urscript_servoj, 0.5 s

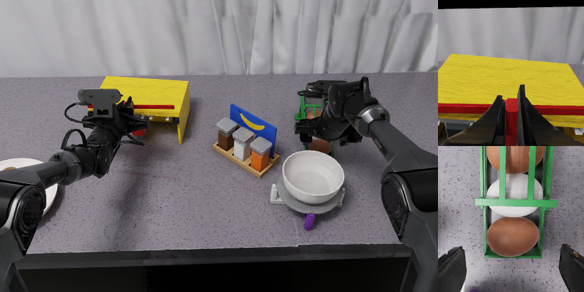R joints 8 103 -88 -4 54 11, 450 -244 79, 44 -2 -90, -3 -100 0, 78. L joints -10 97 -57 -6 -25 0, 501 212 134, 97 -12 -19, -11 -99 7, 15. Camera -251 0 726, 72 0 -69, 0 -100 0
servoj([0.1369, 1.8024, -1.5391, -0.0729, 0.9380, 0.1968]) # right
rq_move(57) # right
servoj([-0.1785, 1.6958, -0.9925, -0.1022, -0.4409, -0.0010]) # left
rq_move(218) # left

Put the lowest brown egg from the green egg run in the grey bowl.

servoj([-0.1895, 1.7022, -0.9875, -0.1225, -0.4588, 0.0089]) # left
rq_move(255) # left
